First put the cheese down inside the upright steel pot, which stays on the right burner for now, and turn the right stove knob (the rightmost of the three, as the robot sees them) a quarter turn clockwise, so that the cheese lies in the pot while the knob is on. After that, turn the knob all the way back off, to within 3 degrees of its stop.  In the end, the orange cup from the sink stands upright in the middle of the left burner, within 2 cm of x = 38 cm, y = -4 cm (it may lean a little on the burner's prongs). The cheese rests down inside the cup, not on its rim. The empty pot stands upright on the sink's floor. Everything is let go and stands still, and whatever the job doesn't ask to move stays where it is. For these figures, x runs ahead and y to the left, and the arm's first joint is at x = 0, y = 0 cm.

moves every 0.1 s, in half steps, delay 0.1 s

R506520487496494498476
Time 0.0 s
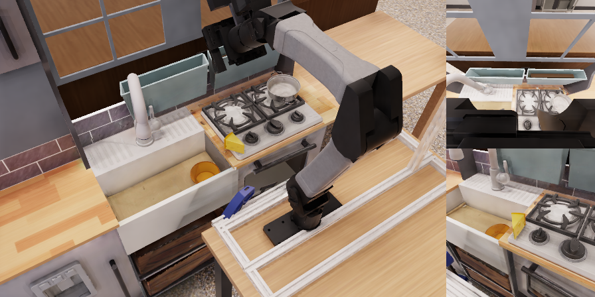C549 R498650444461567564585499553075

R512542475493488496476
R524586447487474491488
R533630420478460485509
R535656406472452480500
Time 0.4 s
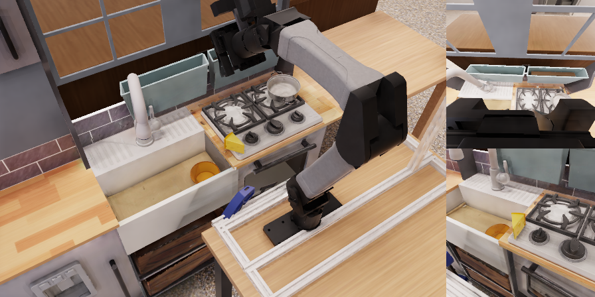C549 R501654440459568561583499556051

R534658403473446478500
R526636415478450482500
R523616427483454485500
R513582446489462490500
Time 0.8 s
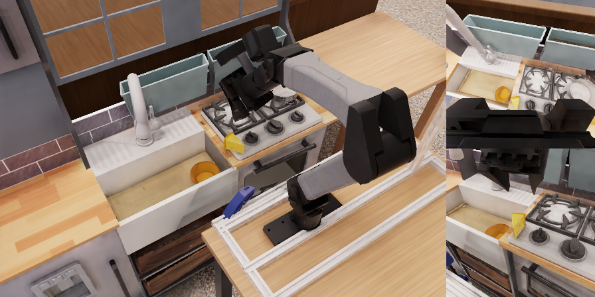C549 R508677427457580542570500572049

R509562460494470495500
R504540473496480498500
R503528481496486498500
R501522485496490500500
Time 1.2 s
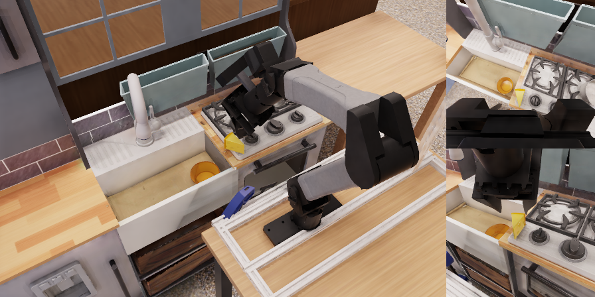C549 R509683422455582536561499579049

R503522486494492499500
R503522486494494499500
R503524486494494499500
R503522486494496499500
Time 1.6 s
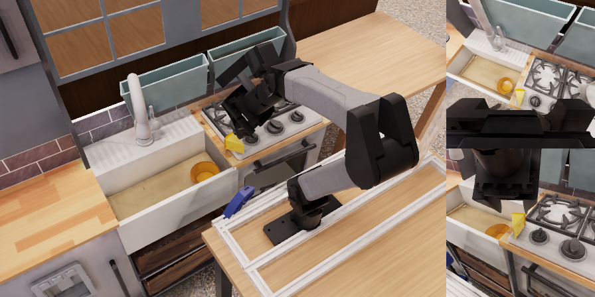C549 R509684422454582535559499581049

R501514489494496499500
R500506496
hold
hold
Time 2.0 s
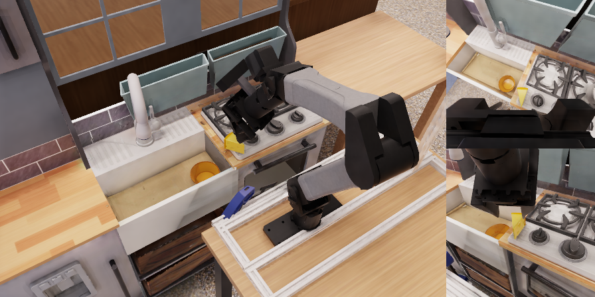C549 R509686421453582532558501582049

hold
R503504499
hold
hold
hold
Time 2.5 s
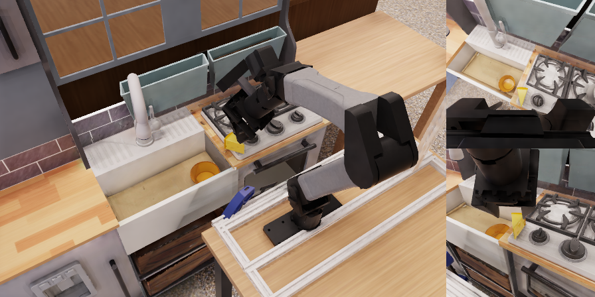C549 R509686421453582532558501582049

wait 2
R489518508500504500500
R476536517500508500500
R470548525500510500500
R468548529504512500500
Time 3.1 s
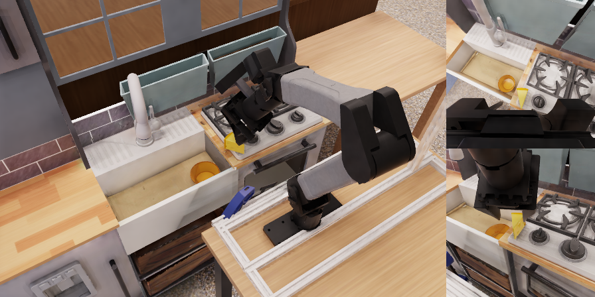C549 R508690421454584530558503582049

R472538533508512502500
R474532534512512504500
R480528532510510503500
R481526529510510503500
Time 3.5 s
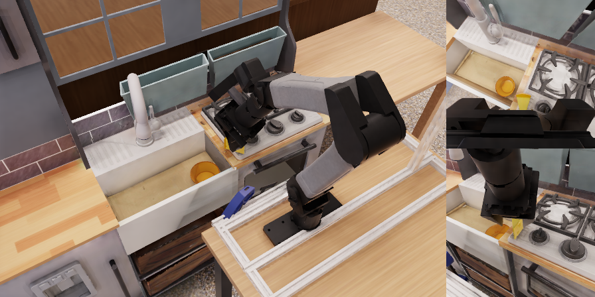C549 R504698423455584530559503580049

R486514524508508502500
R488506519508508502500
R493498514508506502500
R495498511506506501500
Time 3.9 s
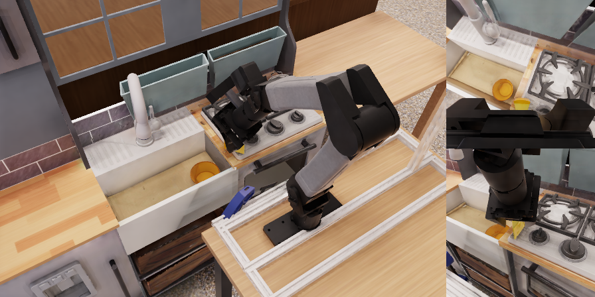C549 R503700425455583531560503580049

R496500507504506500500
R497500505504506500500
R500502504503506499500
hold
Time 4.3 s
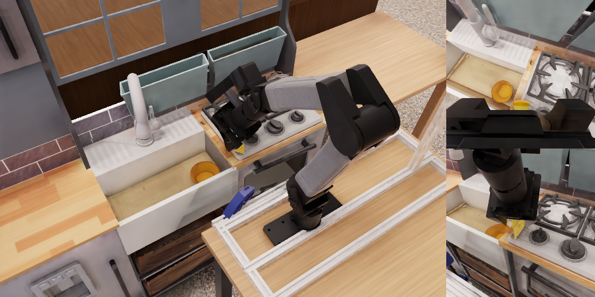C549 R502700426455583533561502579049

hold
hold
hold
hold
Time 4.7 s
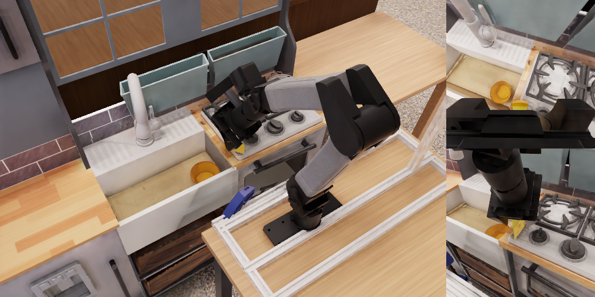C549 R503700427456583535563501578049

hold
R498500499500498500495
R499500497500498500495
R498500499500498500490
R500500500500498500490
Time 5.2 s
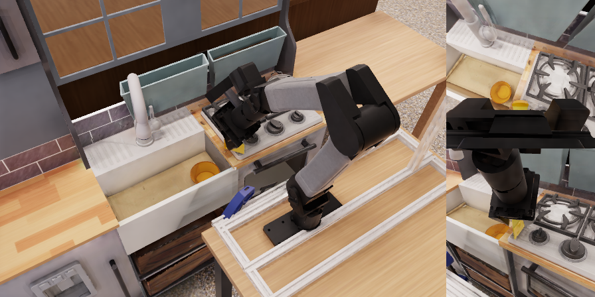C549 R502700426456583535563501578041

R500500500500500500490
R500500500500500500490
R500500500500500500490
R500500500500500500490
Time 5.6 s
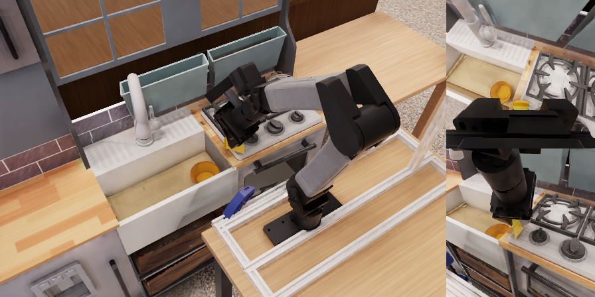C549 R502700426456583535563501578025

R500500500500500500490
R500500500500500500490
R500500500500500500490
R500500500500500500495
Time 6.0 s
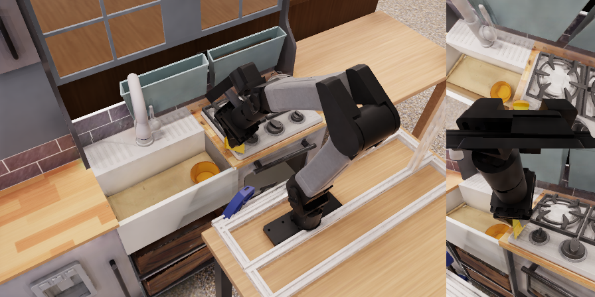C549 R502700426456583535563501578022

R500500500500500500495
R500476500500500500495
R502454501500500500505
R503412504
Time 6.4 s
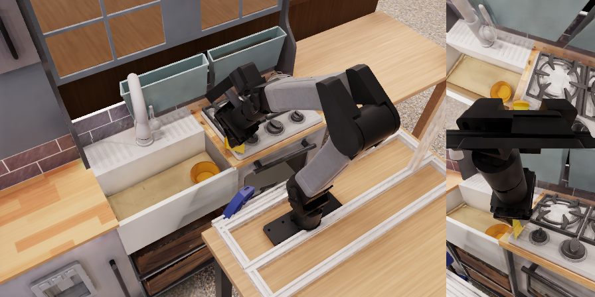C549 R503700426456583534563501578022

R503374508
R508368520504502502500
R519388516500504500500
R551442532493516496500
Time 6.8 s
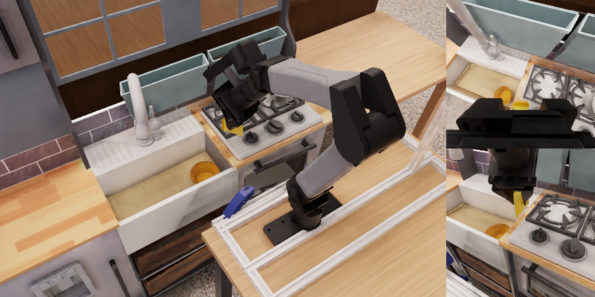C549 R501682431454580539564499577022

R573476551491524496500
R588498584491534496500
R589502604492536498500
R587498618497538501500
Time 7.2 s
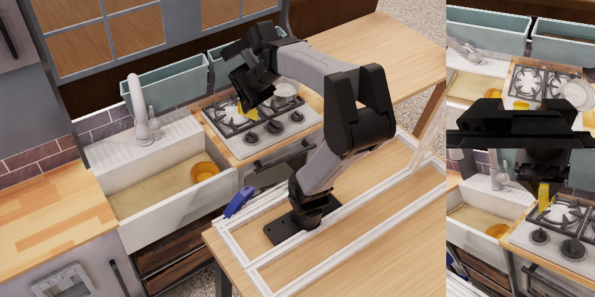C549 R513681440464583542576500565022

R586490629503538504500
R580486631507536504500
R578484636512536504500
R567482622512534504500
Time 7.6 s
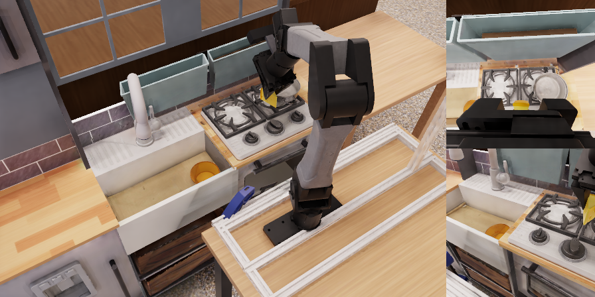C549 R528684458475585546589501546022

R561482608510532503500
R547482581509526500500
R538482563509520500500
R524484541506514501500
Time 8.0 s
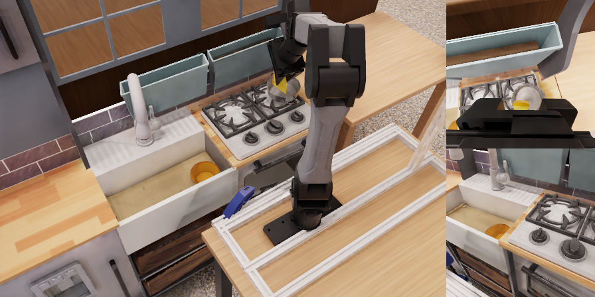C549 R537684472481584550594501533022

R516484530506510501500
R513484524506508501500
R510482521506506501500
R512482521505506498500
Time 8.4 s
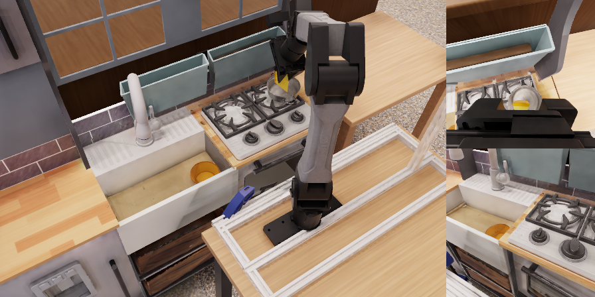C549 R538685473482584551595501530022

R512482521505506498500
R509486518504504500500
R507494508
R504500502
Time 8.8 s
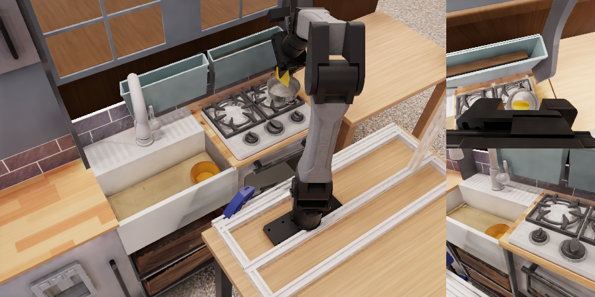C549 R539682476483583554596501529022

hold
hold
hold
hold
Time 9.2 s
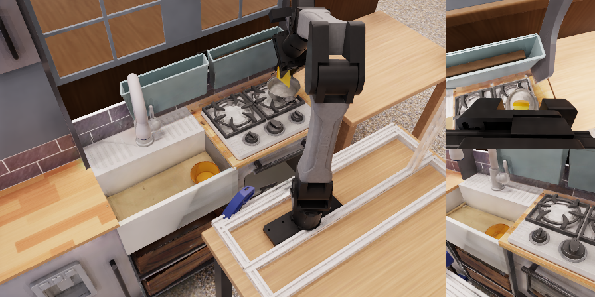C549 R539682476484583554596501528022

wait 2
R497516505
R494532513
R495542515
R496542512
R498540504
R499542497
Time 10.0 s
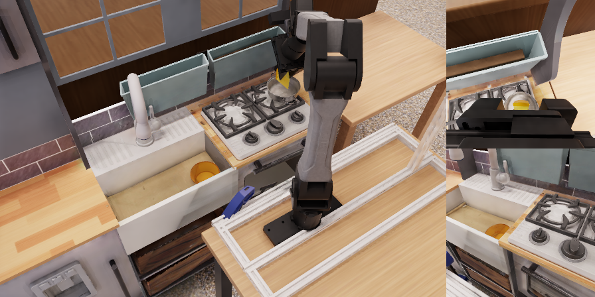C549 R539686479484582554596500528022

R498550490
R499552488
R499542488
R499530488
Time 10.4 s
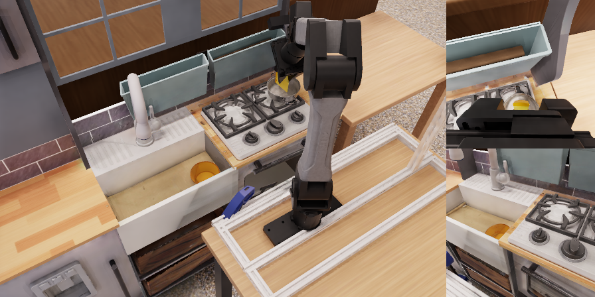C549 R539690479484582554596500528022

R500522491
R499522488
R500522487
R499524484
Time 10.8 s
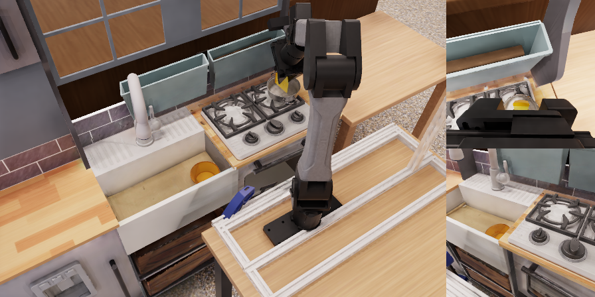C549 R539691480484582555596500528022

R501520485
R500510491
hold
hold
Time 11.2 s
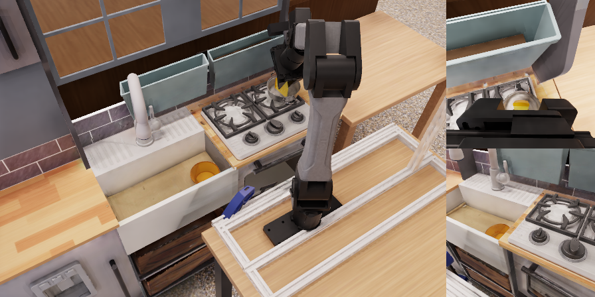C549 R539694478484583553596501528022

hold
R500500500500500500516
R500500500500500500516
R501476494500500500511
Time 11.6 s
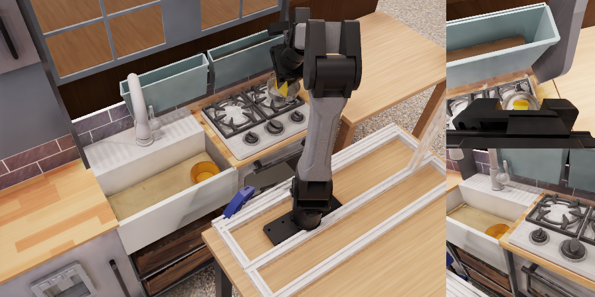C549 R539694478484583554596501528033

R504452488
R504434482
R506414478
R517416461511484501500
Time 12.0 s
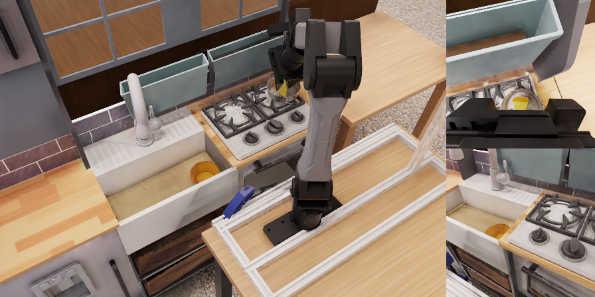C549 R539692475484585551596502528036

R526430442518472504500
R539458408519454507500
R540488386518442509500
R525512410513442506500
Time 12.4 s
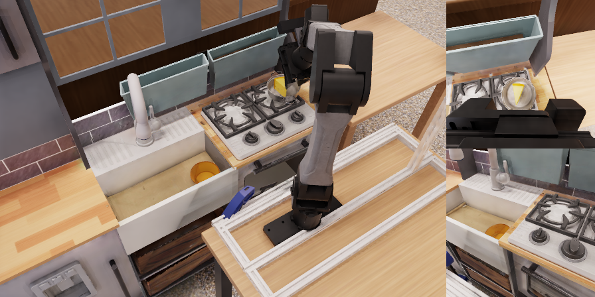C549 R546686466478581555594501535036

R505524436509448504500
R488526470504460500495
R481526484503470499495
R486510497503480499490
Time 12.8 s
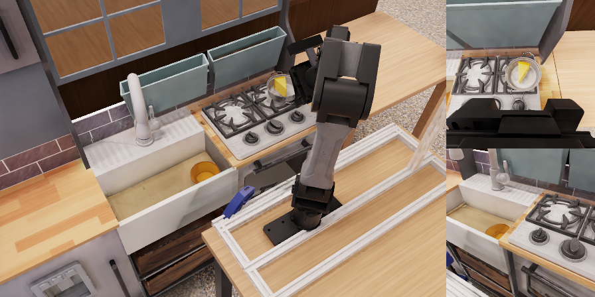C549 R550692456468580551586502551031

R487504503504486500494
R487498505504488502500
R487496505504488502500
R487496503504490502500
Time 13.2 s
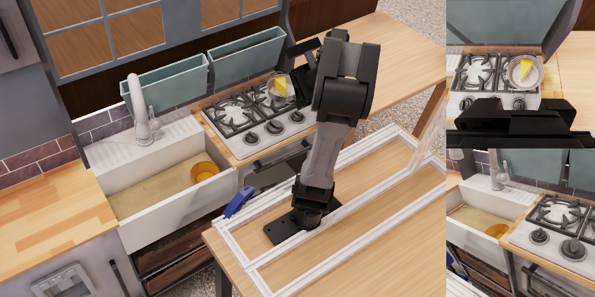C549 R550693455468581550585501553022

R487496503503490504500
R489496504503492504500
R492498503501494503500
R495498502
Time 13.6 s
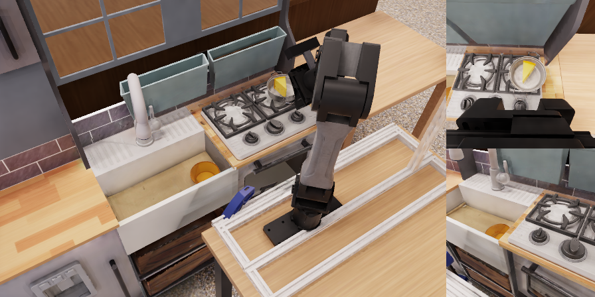C549 R549693455465580549582501557022

R497496501
R500496500
R502496501
R502496501
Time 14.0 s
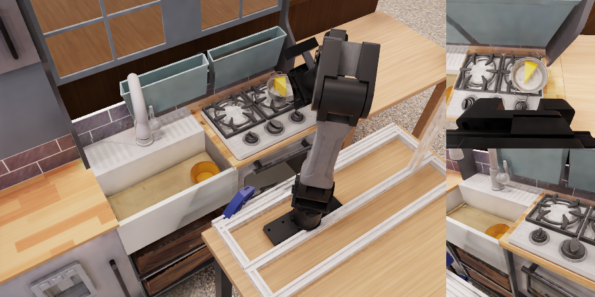C549 R548693456464579549582502557022

R502496501
R502496501
R502496501
R502496501
R502496501
R502496501
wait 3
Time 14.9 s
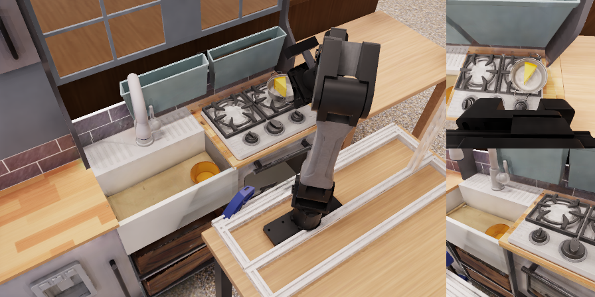C549 R548693456464579549582502557022

hold
R500514500
R499528502
R499534502
R500540500
R499542497
R497540496
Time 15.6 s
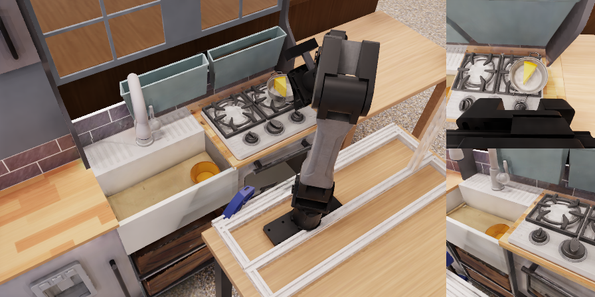C549 R548695456464580549582502557022

R499532497
R499526497
R499520497
R498520495
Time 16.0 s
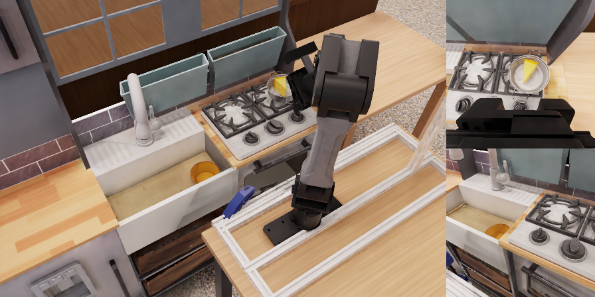C549 R548697456464579549582502557022

R498522495
R497522492
R498518495
R499510497
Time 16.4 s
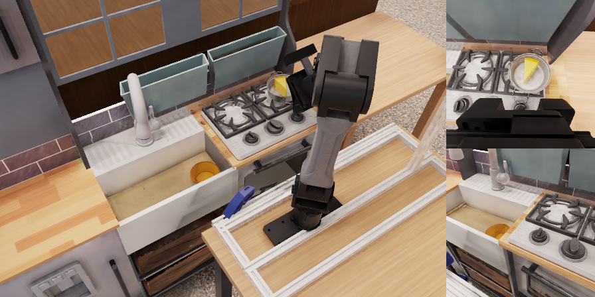C549 R548699455464580548582502557022

R501502503503500499479
R501500503503500499479
R500500500500500500492
R500500500500500500495
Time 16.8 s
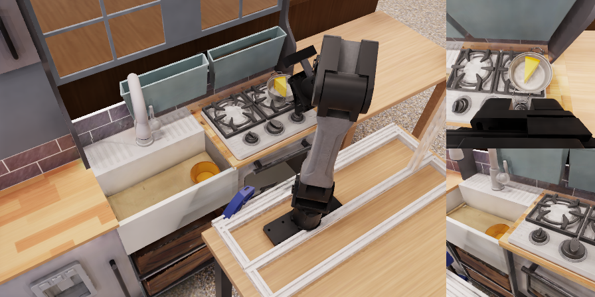C549 R548699456464579549582502557006

R500500500500500500495
R500500500501500498495
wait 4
R500500500501514498495
R502500501501528498495
R502500501501544498495
R504500500500554500495
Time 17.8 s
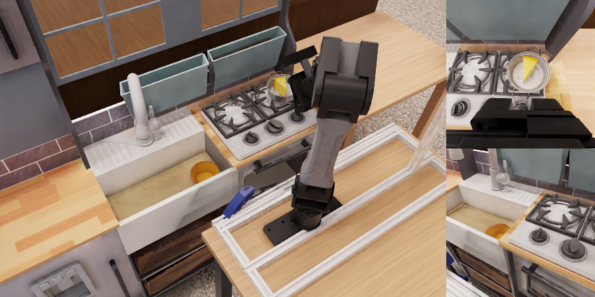C549 R548699456468579552586501552006

R504500500500566500495
R504500500499572502495
R506502501499580502495
R507502499499586502495
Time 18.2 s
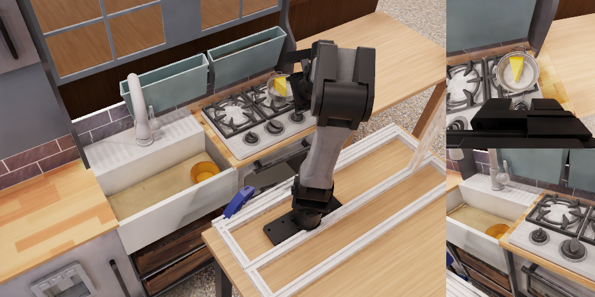C549 R548699456485580559597500525006

R507502499499590502495
R508502497501594503495
R508502497501594503495
R511502496501594503495
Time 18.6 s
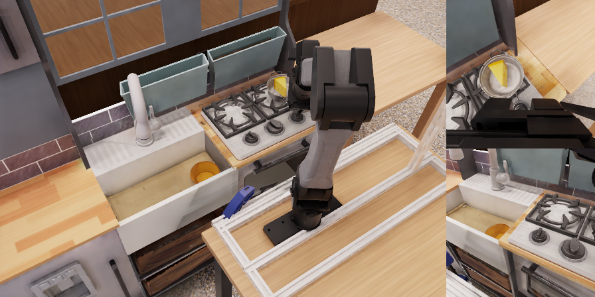C549 R549699456511580559599498484006

R509500495501592503495
R509500495498590504495
R509502495498584504495
R510500494499578502495
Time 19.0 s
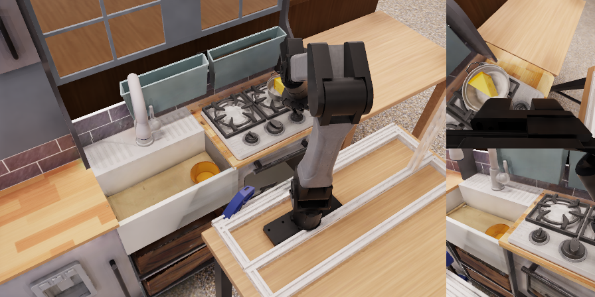C549 R549699456535579550584498445006

R507500495501570503495
R507500495501562503495
R507500495501544503495
R505500494499528502495
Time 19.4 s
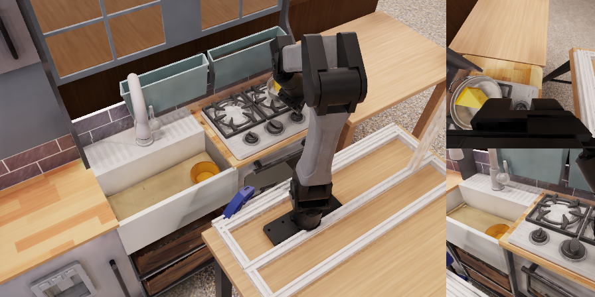C549 R549699455549579537561499421006

R504500496499516502495
R504500496496510500495
R504500496496508500495
R504500496496506500495
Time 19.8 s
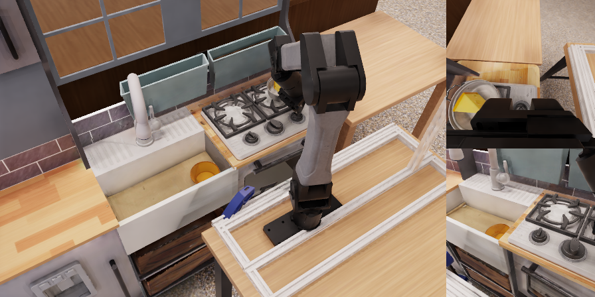C549 R549699455551579535557500418006

R504500496496504500495
R504500496496504500495
R504500497496490500495
R502500501496476500495
R502500501496456500495
R499500502497442501495
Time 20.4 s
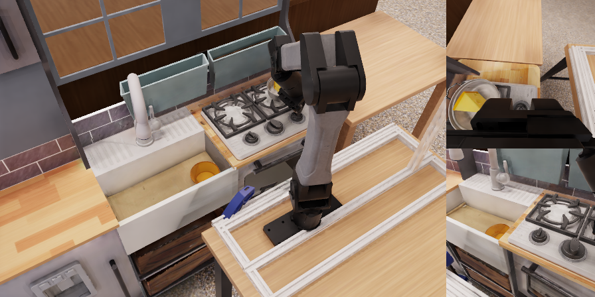C549 R549699455549578538562499422006

R498500504496430503495
R498500504495422502495
R496500504496412500495
R496502504498406499495
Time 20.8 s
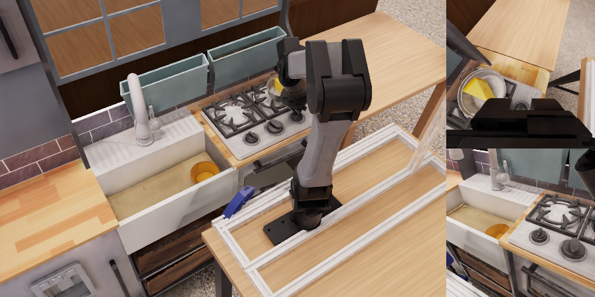C549 R549699456536579550581500442006

R496502504498400499495
R496500504498398499495
R494502504501398498495
R494502504503398499495
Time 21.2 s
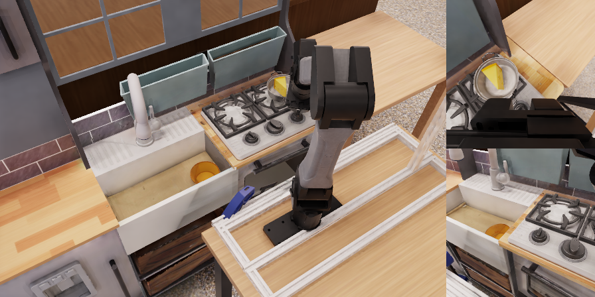C549 R549699456510581558598501482006

R494502504504402497495
R495502502504404497495
R494500504504410497495
R494500504501416498495
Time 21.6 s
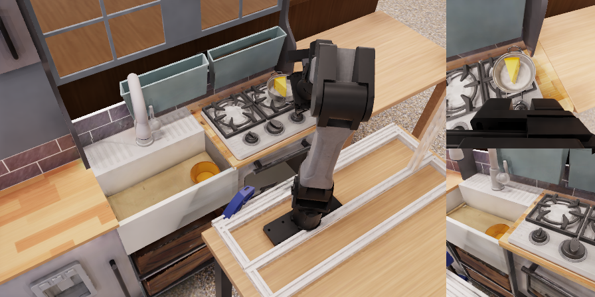C549 R548699456483580558597501526006

R495502502501424498495
R495500502503432499495
R495500502504450500495
R496500503502468501495
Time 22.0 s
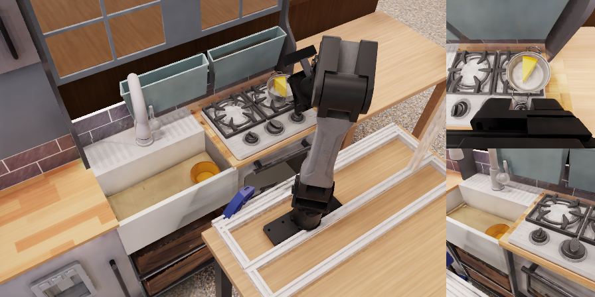C549 R548699456466580549583502555006

R498500504502480501495
R500500504500486500495
R500500504503488499495
R500500504503490499495
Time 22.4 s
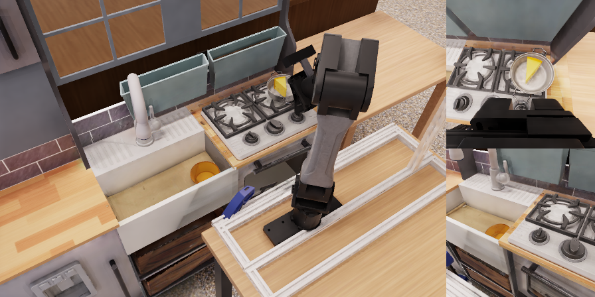C549 R548699456462580547580502561006

R500500504503490499495
R500500504501490498495
R500500504503490499532
R500500504503490499532
R502500505503490499527
R514500516506494492506
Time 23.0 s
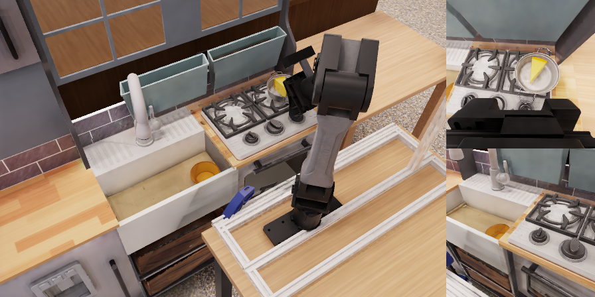C549 R545699454457579544578507562037

R523480516507496490500
R527458509507496490500
R528438503507496490500
R525420494504498491500
